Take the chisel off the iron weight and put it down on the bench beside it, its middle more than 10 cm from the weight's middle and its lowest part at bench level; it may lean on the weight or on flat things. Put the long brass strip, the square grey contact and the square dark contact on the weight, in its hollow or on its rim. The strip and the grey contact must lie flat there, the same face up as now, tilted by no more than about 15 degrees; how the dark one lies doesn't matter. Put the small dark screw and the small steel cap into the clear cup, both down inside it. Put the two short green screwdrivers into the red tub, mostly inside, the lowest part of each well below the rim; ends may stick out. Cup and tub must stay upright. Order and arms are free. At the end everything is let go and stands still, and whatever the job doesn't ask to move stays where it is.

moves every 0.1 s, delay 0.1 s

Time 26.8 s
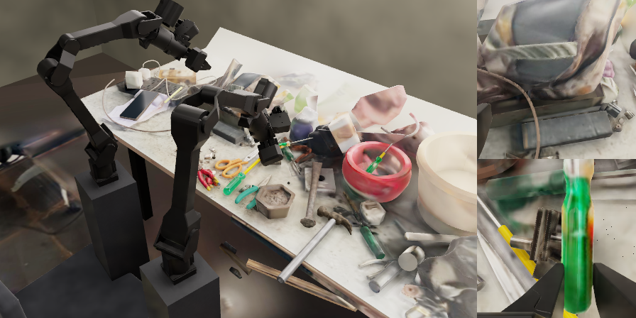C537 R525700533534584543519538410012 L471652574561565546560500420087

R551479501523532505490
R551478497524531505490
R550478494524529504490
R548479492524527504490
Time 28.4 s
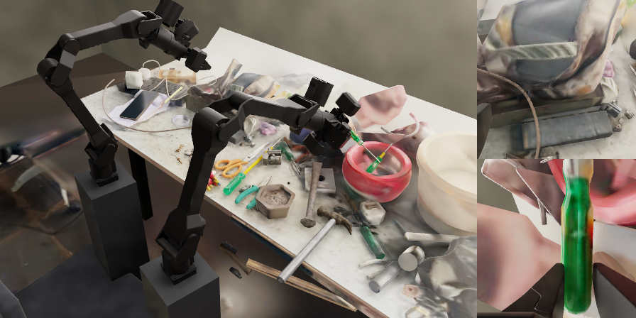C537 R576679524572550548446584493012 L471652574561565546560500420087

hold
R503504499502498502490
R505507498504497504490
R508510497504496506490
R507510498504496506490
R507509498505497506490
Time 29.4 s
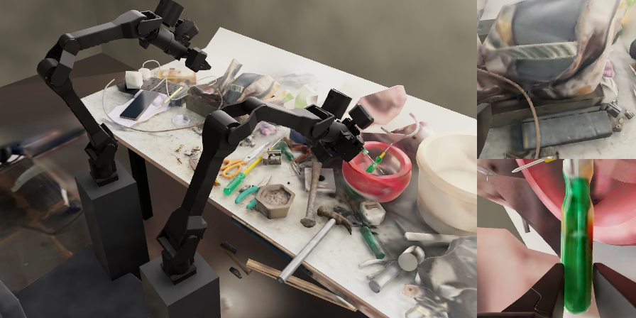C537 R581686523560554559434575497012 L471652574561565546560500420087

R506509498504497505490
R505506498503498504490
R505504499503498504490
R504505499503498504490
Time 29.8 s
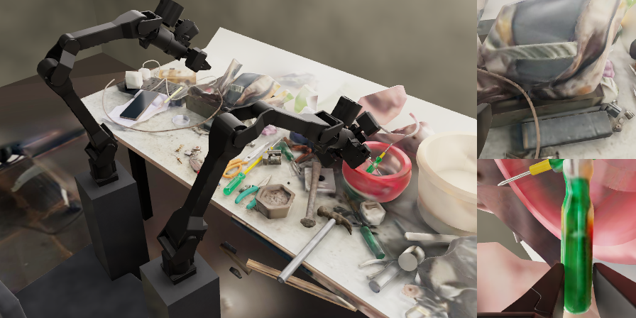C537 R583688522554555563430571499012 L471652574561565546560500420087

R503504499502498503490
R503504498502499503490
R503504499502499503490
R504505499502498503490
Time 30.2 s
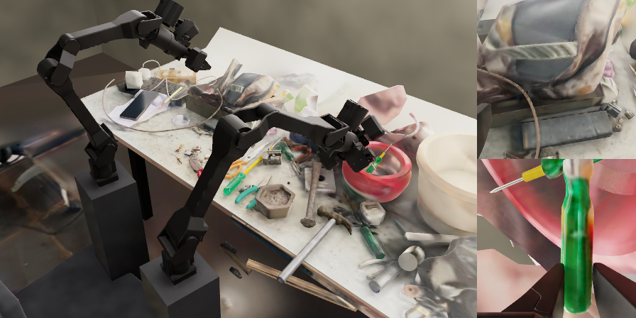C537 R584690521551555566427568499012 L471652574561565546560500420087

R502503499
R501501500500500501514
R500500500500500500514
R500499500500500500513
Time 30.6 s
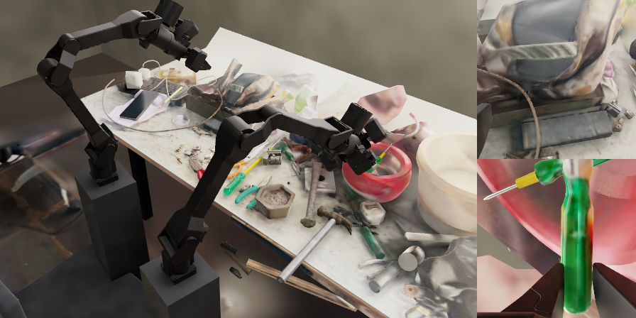C537 R585691521548556567425566499028 L471652574561565546560500420087

hold
hold
hold
hold
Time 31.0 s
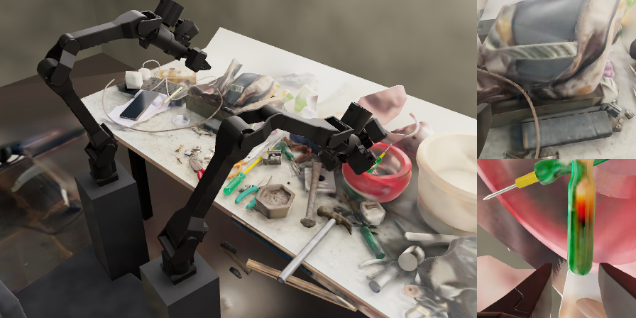C537 R585691521549556567425566500024 L471652574561565546560500420087

R500494500
R500490500
R500487499
R500488499
R499493500
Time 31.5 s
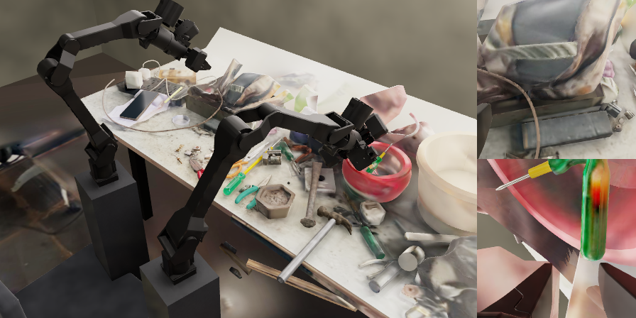C537 R585687521549556567425566500024 L471652574561565546560500420087

hold
hold
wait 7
R500495498499500499500
R500483489497501497500
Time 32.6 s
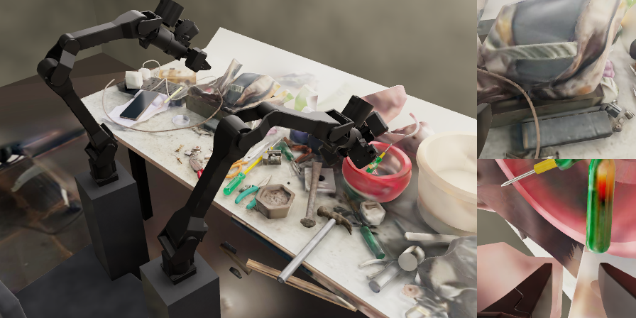C537 R585686521548556567425566499024 L471652574561565546560500420087

R498467479495501494500
R494451467492502490500
R488441456489502488500
R480435447486502487500
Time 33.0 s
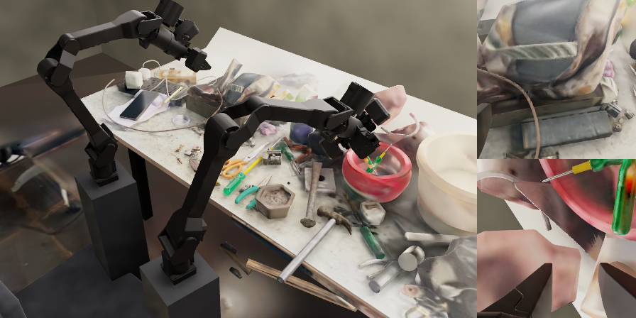C537 R583668509556556561433574493024 L471652574561565546560500420087

R471433441484502487500
R460434437482502487500
R452438434481502487500
R444446435481502488500
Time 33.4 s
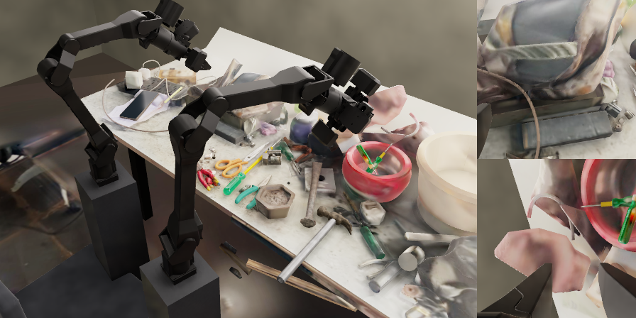C537 R571645488566557548446581478024 L471652574561565546560500420087

R440455439481502490500
R439464444482502491500
R442473452484502493500
R450482461487502494500
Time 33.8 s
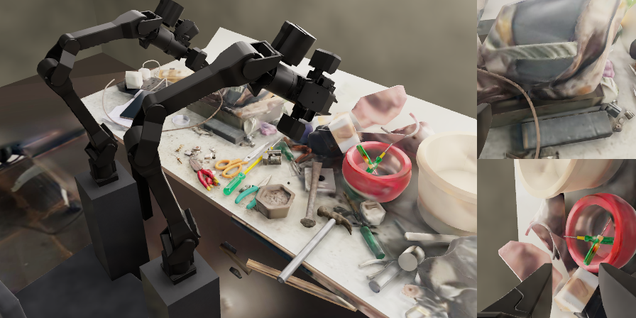C537 R544625462576557531458580457024 L471652574561565546560500420087

R461489472490501496500
R476494483493501498500
R491498493
hold
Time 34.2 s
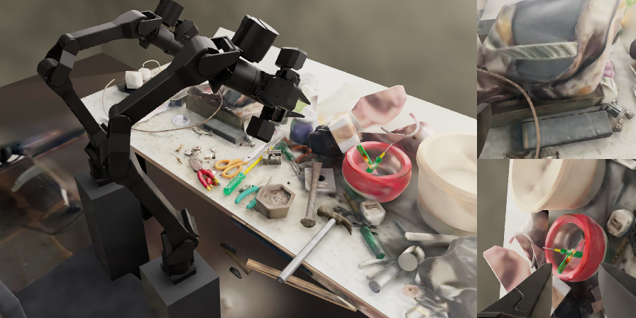C537 R534622454578557525460577449024 L471652574561565546560500420087

hold
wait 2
L499502499499500501500
L496508495496500505500
L491515490492500510500
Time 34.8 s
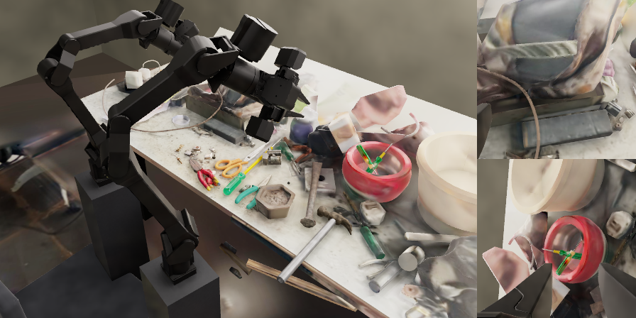C537 R534622454579557524460577449024 L471652574560566545560500420087

L485521486489500515500
L481522483487500518500
L478520480486500518500
L476517479487500518500
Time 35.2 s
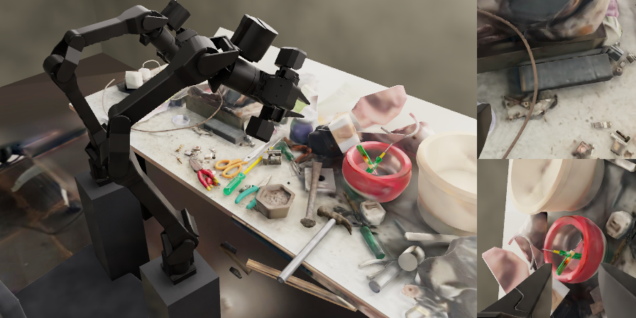C537 R534622454579557524460577449024 L464660568544583533560500420087

L477513481488500516500
L481509485491500513500
L488505490494500508500
L495501496498500503500
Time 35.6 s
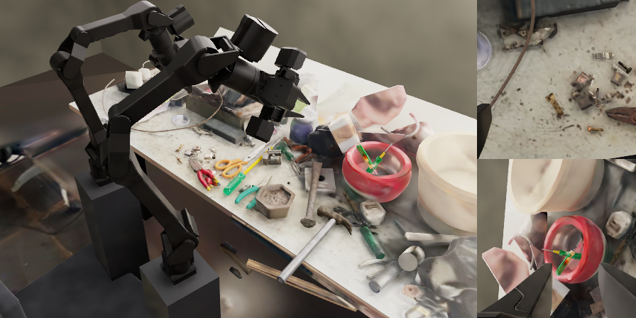C537 R534622454579557524460577449024 L456665560525595518559500420087

hold
hold
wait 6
L501505501499498501500
L503517502498493501500
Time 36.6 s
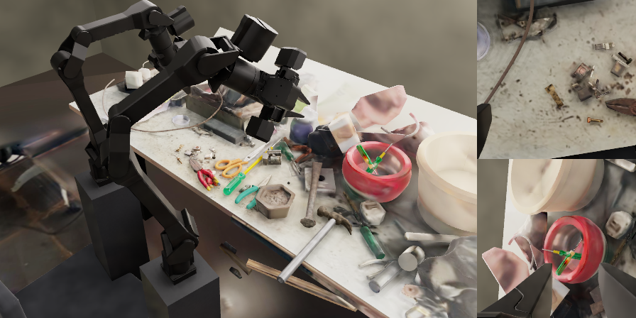C537 R534622454579557524460577449024 L456666560525595518560500420087

L503534502497486502500
L502550500495480502500
L498560498495477503500
L493563496496475503500
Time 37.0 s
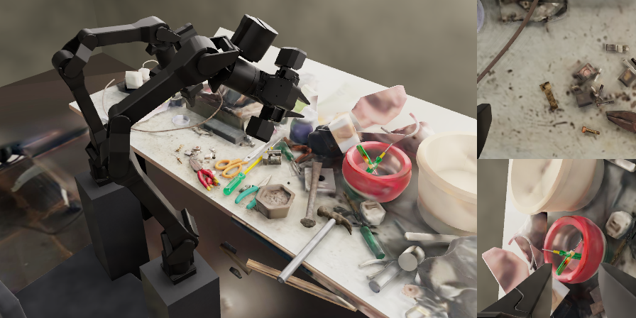C537 R534622454579557524460577449024 L456684560517597517578498437087

L489561493497476503500
L486555492498478502500
L486543492499482501500
L490526495500489501500
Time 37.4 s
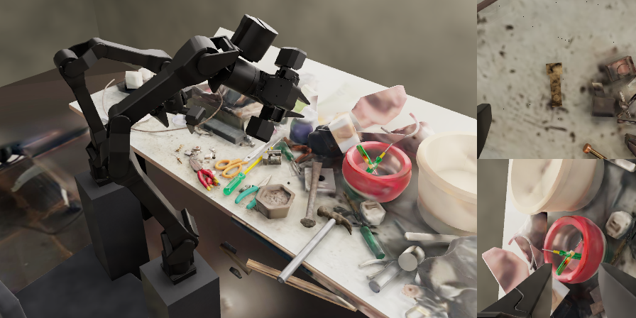C537 R534622454579557524460577449024 L451703557509598519592499461087

L496510498500496500500
hold
hold
hold
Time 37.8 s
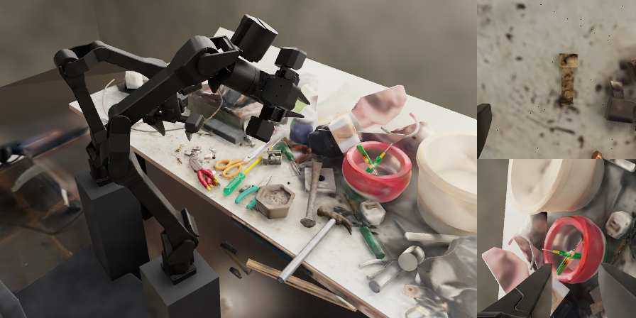C537 R534622454579557524460577449024 L450708556507598519594499467087

hold
L500504501500500500485
L501508502500500500485
L501511502500500501482
L501512502500500501491
L501511503500500500477
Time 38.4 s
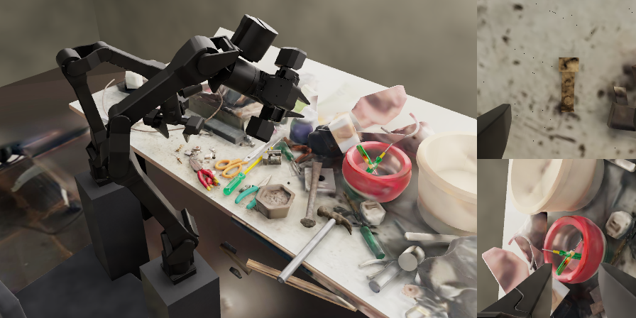C537 R534622454579557524460577449024 L450711557507598519594500467056

L501511503500500500495
L501511502499500500477
L501512502499500500494
L501512503500500500488
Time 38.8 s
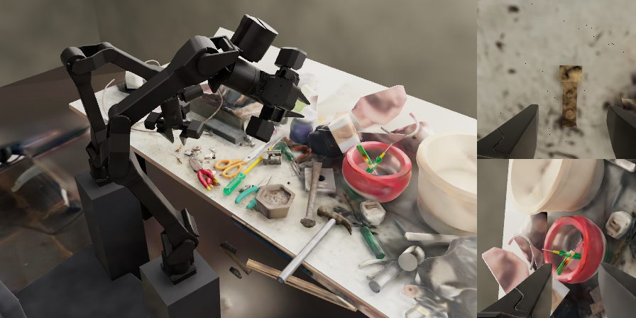C537 R534622454579557524460577449024 L450716558507598519595499467019

L501511502500500500506
L501507502
L500507501
L500507501
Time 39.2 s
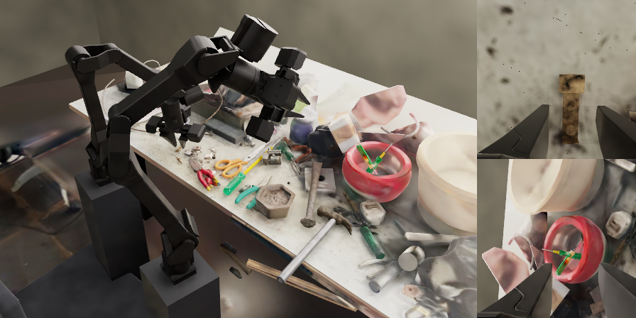C537 R534622454579557524460577449024 L451719559507598519595499467025

L500505500500501501476
L499501500500500501476
L502499500500500499489
L501499498500501500494
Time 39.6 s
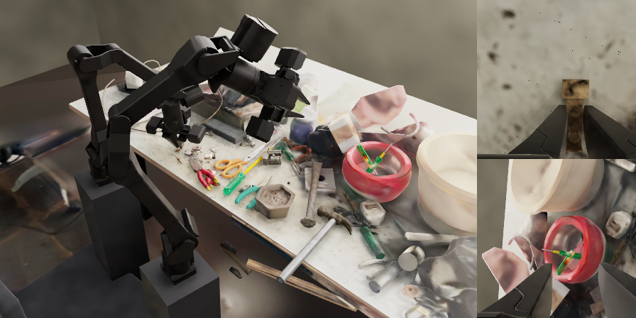C537 R534622454579557524460577449024 L450720559506598520595501467008

L500500498499500500494
L501500500500500500494
L500495500
L500490500
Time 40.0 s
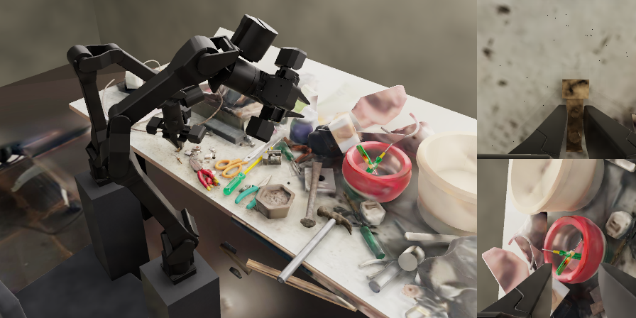C537 R534622454579557524460577449024 L451720559506598519594500467008

L500487500
L500487500
L501487501
L501487501
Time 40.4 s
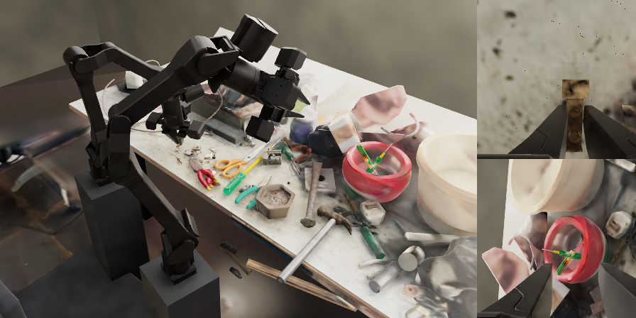C537 R534622454579557524460577449024 L451714559506598519594500467008

L500492500
L500497500
hold
hold
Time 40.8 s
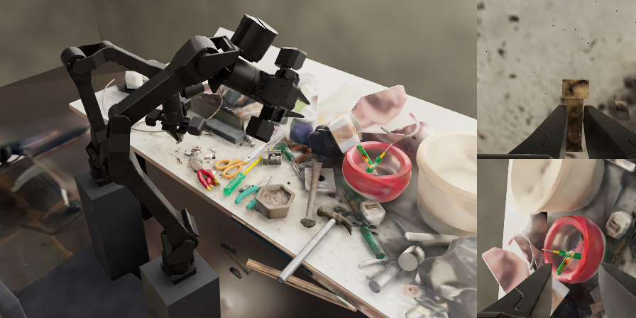C537 R534622454579557524460577449024 L451712559507598519594500467008

L502499500500501500494
L509497499500503500494
L519493498500506500494
L529490496500509500494
L537488494500511499494
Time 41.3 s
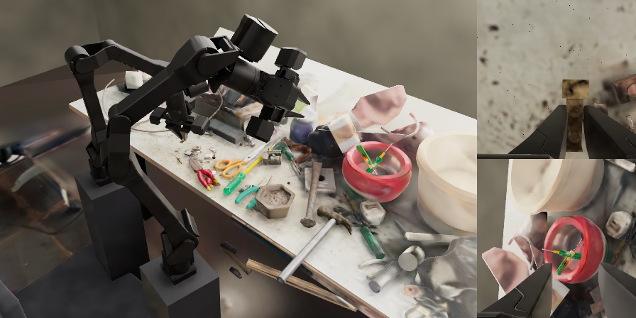C537 R534622454579557524460577449024 L458710558508598519592500460008

L544487490500514499494
L550486484500516500494
L554486478500518500494
L557487472500519500494
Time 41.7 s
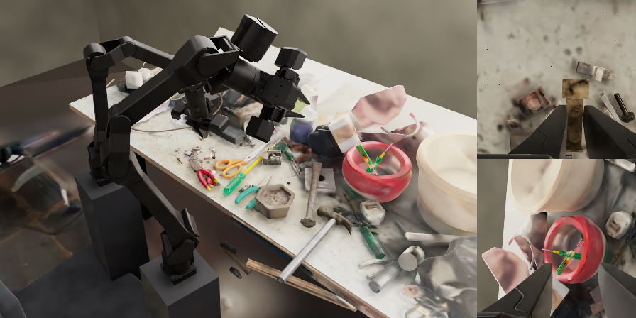C537 R534622454579557524460577449024 L474706554512598517583500444008

L558489465500520500494
L557490459500520500494
L554493452500521500494
L550495448500521500494
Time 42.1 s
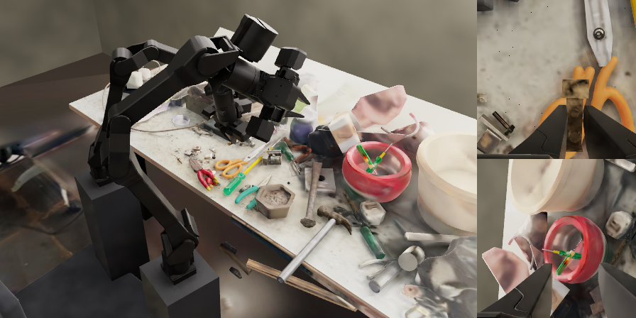C537 R534622454579557524460577449024 L497702539516598513564500423008

L545498444500520500494
L538500442500519500494
L531502442500518500494
L525503444500517500494
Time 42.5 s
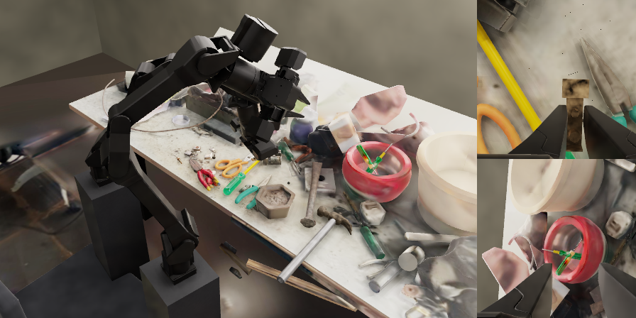C537 R534622454579557524460577449024 L515702517518598508541500409008

L519504448500515500494
L514504454500513499494
L510504463500510499494
L506503473500507500494
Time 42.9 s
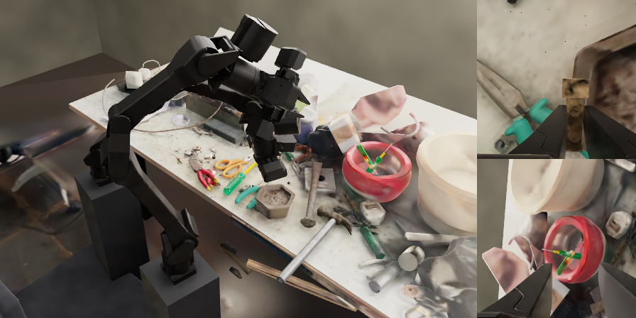C537 R534622454579557524460577449024 L522704497520598504522500402008

L503502484500504500494
L500502494
hold
hold
